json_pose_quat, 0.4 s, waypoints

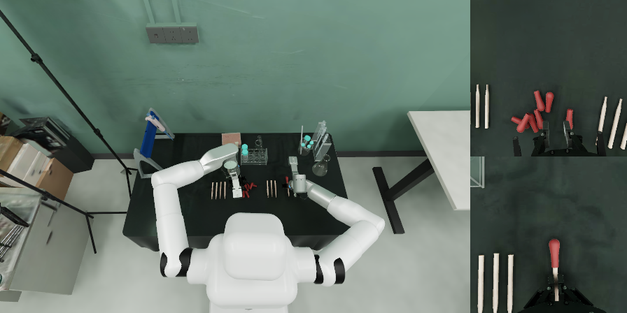R 478 -223 17, 38 2 -92, 5 -100 0, 5. L 440 45 74, -11 -19 -98, -22 96 -16, 23. Camera -120 35 1283, 53 3 -85, 4 -100 -1
{"right": {"position": [0.478, -0.223, 0.017], "rotation": [0.005, -0.980, -0.026, -0.196], "gripper": 0.005}, "left": {"position": [0.440, 0.045, 0.074], "rotation": [0.064, 0.105, -0.988, 0.088], "gripper": 0.023}}

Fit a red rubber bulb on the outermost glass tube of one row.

{"right": {"position": [0.476, -0.224, 0.016], "rotation": [0.004, -0.981, -0.021, -0.194], "gripper": 0.016}, "left": {"position": [0.459, 0.068, 0.064], "rotation": [0.035, 0.038, -0.999, 0.006]}}
